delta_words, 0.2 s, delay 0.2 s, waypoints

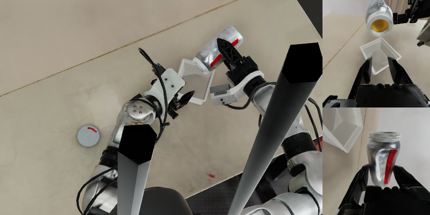R 135 960 491, -54 15 83, -28 -96 0, 53. L 54 1022 425, 65 48 59, 67 1 -74, 36. Camera 1078, 0 94 35, 100 0 0

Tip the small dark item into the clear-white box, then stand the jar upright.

R left 8 up 1 near 4 tipaway 6 ccw 2 tipright 10 close 41 L left 4 down 7 near 2 tipnear 2 ccw 1 tipleft 1
